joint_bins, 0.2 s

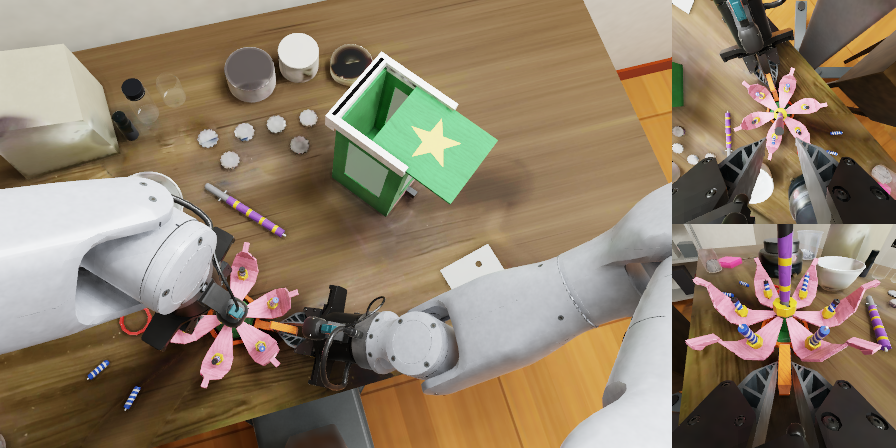R joints -32 -40 -42 -113 51 -8 -26, 228 -12 33, 37 68 -63, 88 -48 0, 13. L joints -23 -58 37 -123 -28 31 -53, 273 72 198, -3 -2 -100, -71 71 1, 34. Camera 142 -34 870, 26 -11 -96, -27 -96 4

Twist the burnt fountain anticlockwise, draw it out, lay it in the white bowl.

128 128 128 128 128 128 128 0 129 124 126 127 126 134 130 105
